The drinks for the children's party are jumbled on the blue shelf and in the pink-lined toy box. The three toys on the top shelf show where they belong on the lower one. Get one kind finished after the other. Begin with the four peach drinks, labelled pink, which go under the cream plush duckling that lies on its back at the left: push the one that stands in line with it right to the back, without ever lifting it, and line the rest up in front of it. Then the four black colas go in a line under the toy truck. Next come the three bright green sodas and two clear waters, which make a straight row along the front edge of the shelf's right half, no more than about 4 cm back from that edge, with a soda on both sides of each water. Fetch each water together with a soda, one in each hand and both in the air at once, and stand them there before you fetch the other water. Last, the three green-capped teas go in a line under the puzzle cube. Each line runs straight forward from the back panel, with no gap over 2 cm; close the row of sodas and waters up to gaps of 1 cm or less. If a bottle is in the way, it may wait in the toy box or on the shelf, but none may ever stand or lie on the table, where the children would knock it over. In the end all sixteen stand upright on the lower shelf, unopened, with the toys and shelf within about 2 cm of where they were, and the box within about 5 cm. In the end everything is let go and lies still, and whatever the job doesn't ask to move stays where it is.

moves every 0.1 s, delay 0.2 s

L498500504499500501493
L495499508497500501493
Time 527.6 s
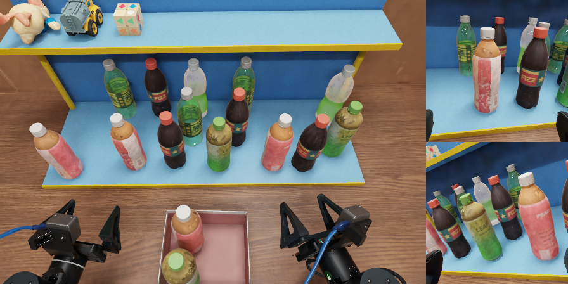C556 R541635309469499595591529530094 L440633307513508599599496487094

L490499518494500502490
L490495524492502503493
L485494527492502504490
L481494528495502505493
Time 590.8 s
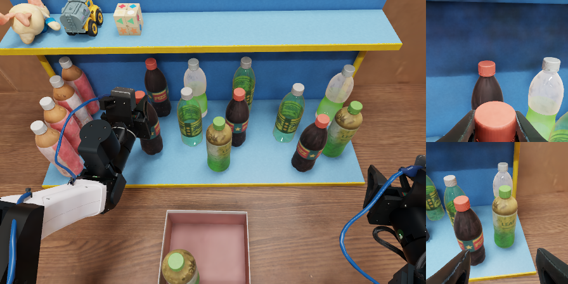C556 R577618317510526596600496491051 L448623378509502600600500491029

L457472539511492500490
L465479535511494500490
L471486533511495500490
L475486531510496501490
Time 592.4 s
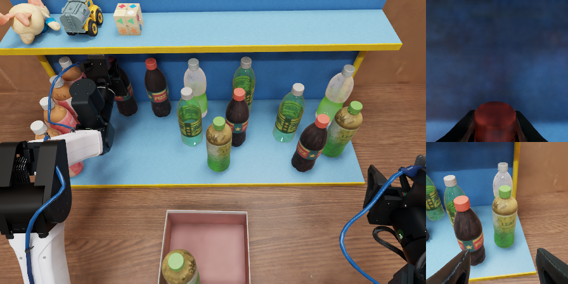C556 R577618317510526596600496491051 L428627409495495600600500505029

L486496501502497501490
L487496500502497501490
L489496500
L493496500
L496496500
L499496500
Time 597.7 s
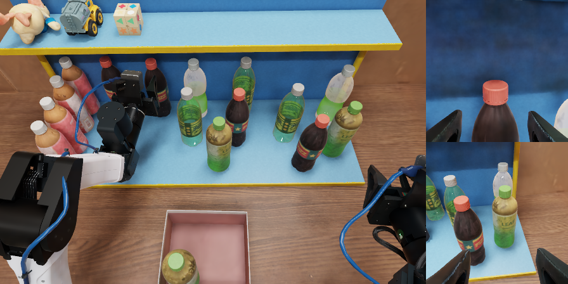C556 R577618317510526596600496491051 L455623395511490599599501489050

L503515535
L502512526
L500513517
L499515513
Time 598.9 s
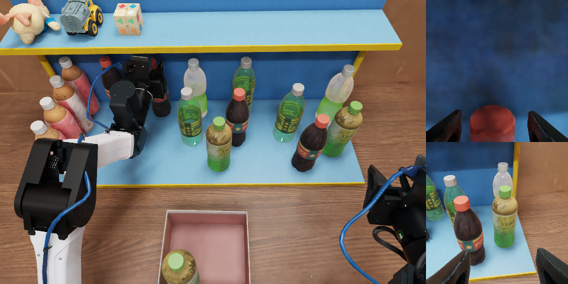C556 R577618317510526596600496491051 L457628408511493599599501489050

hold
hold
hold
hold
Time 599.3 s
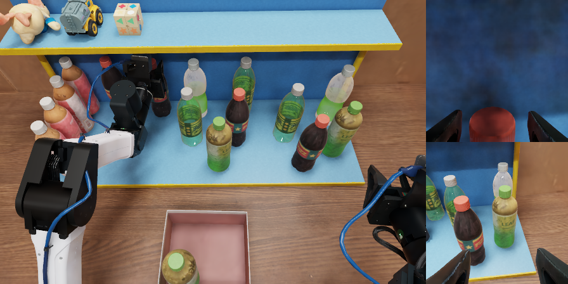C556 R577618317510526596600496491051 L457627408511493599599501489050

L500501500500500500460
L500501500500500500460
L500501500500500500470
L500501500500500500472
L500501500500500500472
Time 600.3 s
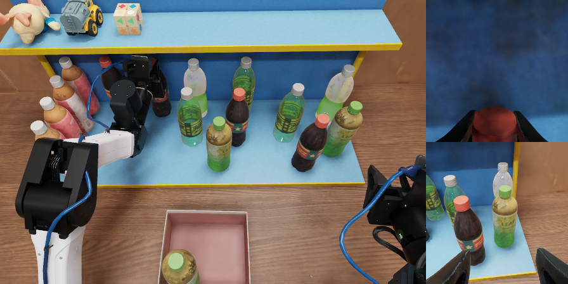C556 R577618317510526596600496491051 L457627409511494599599501489028

L489485478501498500490
L485487471501496500490
L479485466502495500490
L475484464502494500490
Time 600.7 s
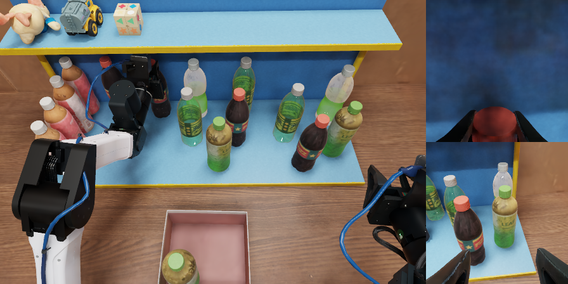C556 R577618317510526596600496491051 L457628405511495599599501489028

L467473464501492500490
L461461465502491500490
L454456470503490500490
L450451474506489500490
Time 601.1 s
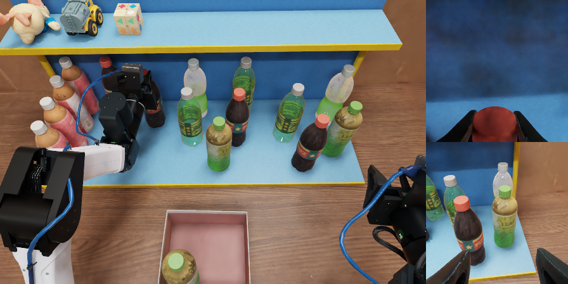C556 R577618317510526596600496491051 L451627396507498600600501493028

L446455483508489500490
L443458489510489500490
L451465497510491500490
L461471502510493500490
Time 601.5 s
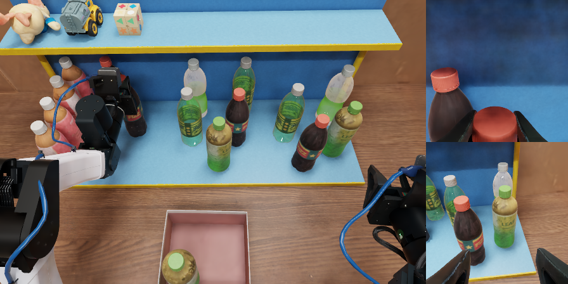C556 R577618317510526596600496491051 L435627392497502600600501503028

L478480502510496500490
L490490503509499500490
L496494502507500500490
L496498502505500500490
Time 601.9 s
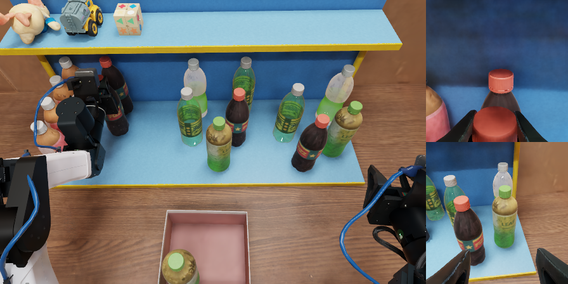C556 R577618317510526596600496491051 L424627392490497599599501510028

L496498501503500500490
L497497500
L497497500
L497497500
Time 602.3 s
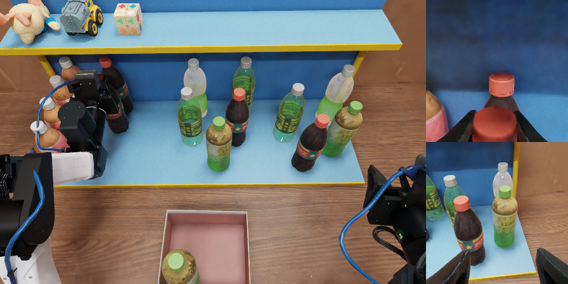C556 R577618317510526596600496491051 L424627393490494599599501510028

L497497500
L497497500
L498497500
L498497500
L499497500
L499497500
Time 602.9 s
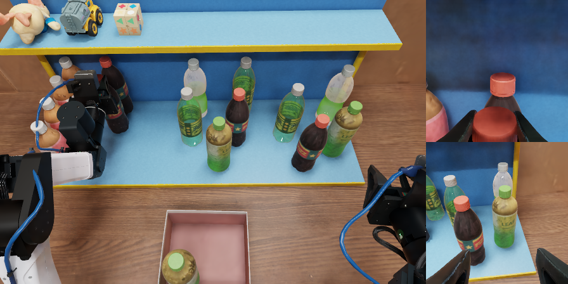C556 R577618317510526596600496491051 L424627393490494599600500510028

L499498500
L499498500
L499497500
L499498500
L499498500
L499498500
L499498500
R496501505501499500500 L499498500501500500523
R492503510 L499498500501500500523
R485510522503499500500 L499500495501500500519
R480519532504499502500 L503507490
R477528540504501504500 L506508479
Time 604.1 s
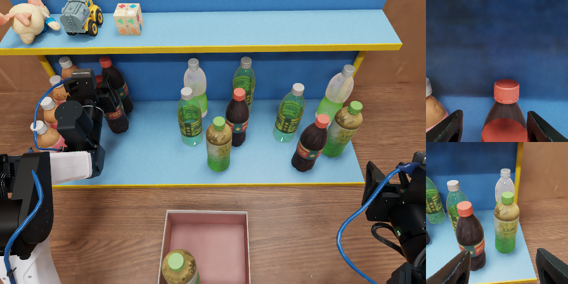C556 R574615320507521598600493494051 L422625393489491599599500511050

R477532543503503504500 L506510468496501500500
R481532537501505504500 L504501453495501500500
R487529531500506504500 L502485443496501500500
R494523520500506503500 L497478431495500500500
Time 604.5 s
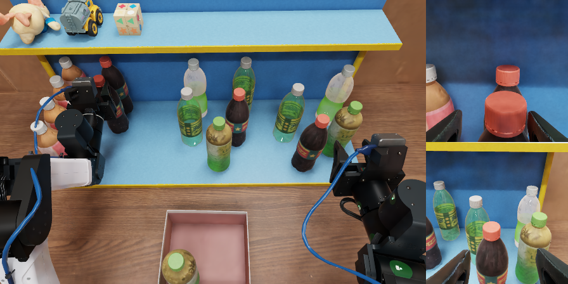C556 R563621336501512599600493500051 L423630386489495599599500511050

R497514512500505503500 L494482423491500500500
R500511504499504502500 L492487418488501500500
R501508501499503502500 L491487417488501499500
R500505499 L493487421490502499500
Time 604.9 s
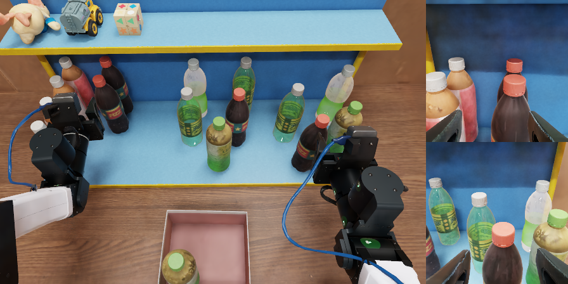C556 R561626342504512599600494496051 L419623363486505599599501514050

R499506499 L495489426491503499500
R499506499 L497494431490504499500
R499506499 L499497435490504499500
R499505499 L501499442491505499500
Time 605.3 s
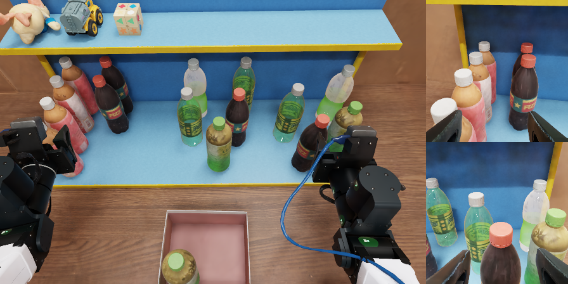C556 R561626342506511599600495495051 L413616338483518597599501517050

R499503499 L502499449493505499500
L504497460495506500500
L506490468497507501500
L508489479499507501500
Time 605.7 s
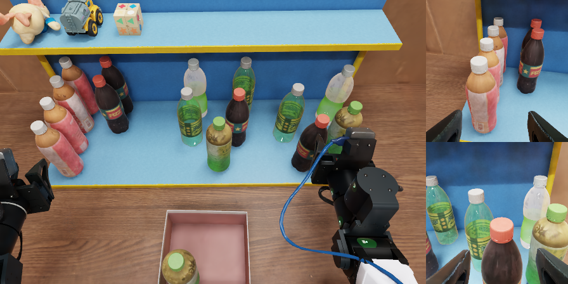C556 R561627342506512599600496495051 L409616319482530594598501519050

L509493486500507501500
L511498493500506500500
L510499496500505500500
L509499497500504500500
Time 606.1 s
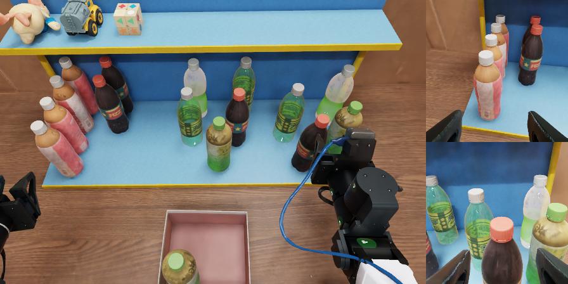C556 R561627341506512599600496495051 L409613313483531594599502517050

L508500498500503500500
L507500498
L507500498
L506501498
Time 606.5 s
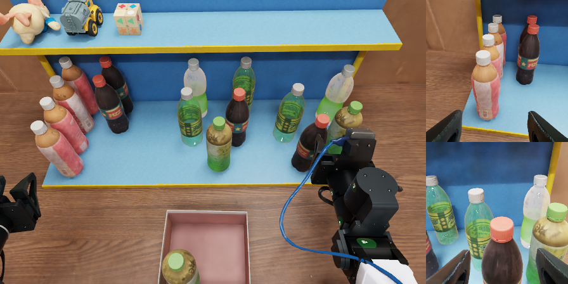C556 R561627341506512599600496495051 L410613313484531594599502516050

L504501499
L503501500
L502502500
L501502500
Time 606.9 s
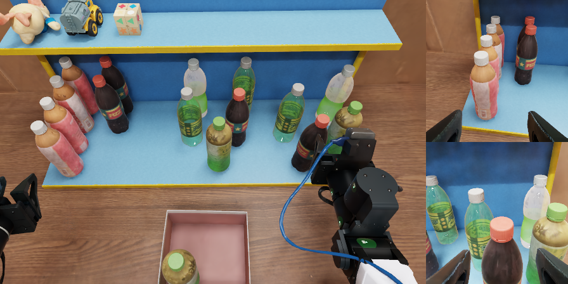C556 R561627341506512599600496495051 L411613313485530594599502515050

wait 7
R500501506
R501504511
R503511525
R504513536
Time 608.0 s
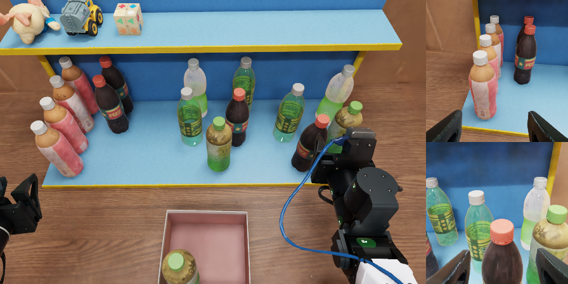C556 R561628343506511599600496495051 L411613313486530594599502514050

R504510541
R504501542
R504493534503500500500
R503493526
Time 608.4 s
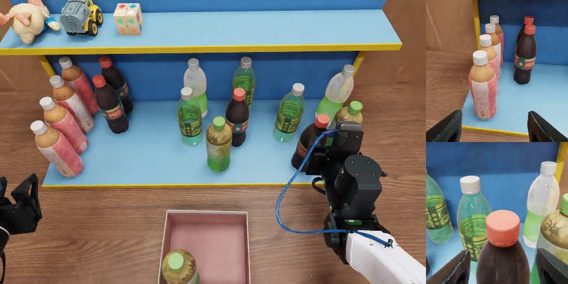C556 R561636353506515599600496495051 L411613313486530594599502514050

R503489516503500500500
R503488511503500500500
R502487509504500500500
R503487508504500500500
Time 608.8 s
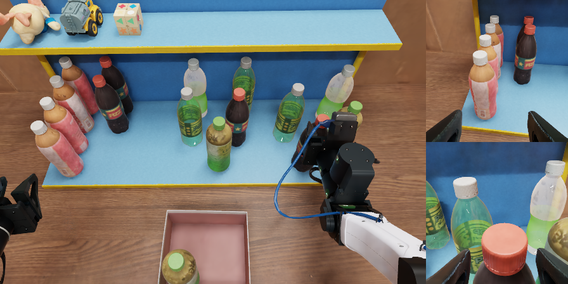C556 R562637358506515599600496495051 L411613313486530594599502514050

R503488508
R502491506
R501495504
R501499502
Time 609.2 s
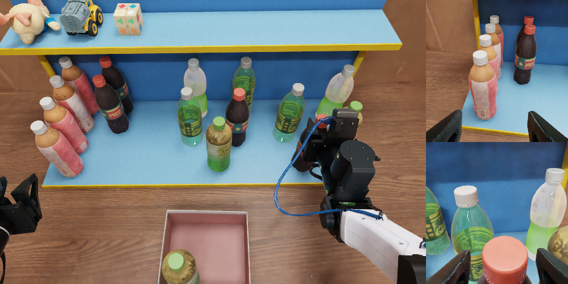C556 R562634359506512599600496495051 L411613313486530594599502514050

hold
hold
hold
hold
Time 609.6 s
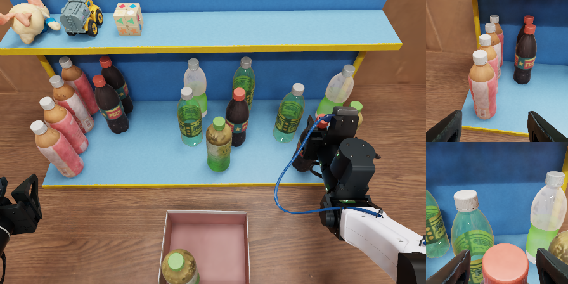C556 R562634360506512599600496495051 L411613313486531594599502514050

hold
R500500500500500500460
R501500500500500500460
R501500500500500500470
R500500500500500500472
R500500500500500500472
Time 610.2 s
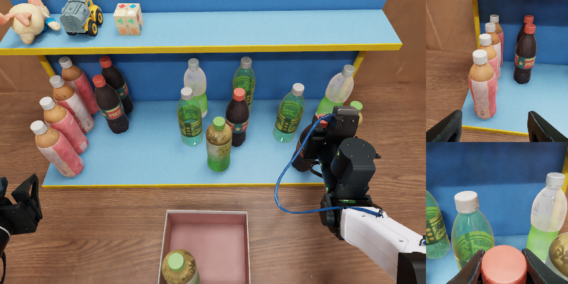C556 R562634360505512599600496495029 L411613313486531594599502514050

R500500500500500500472
R500489500
R500478500
R496474498
R493471495503499499490
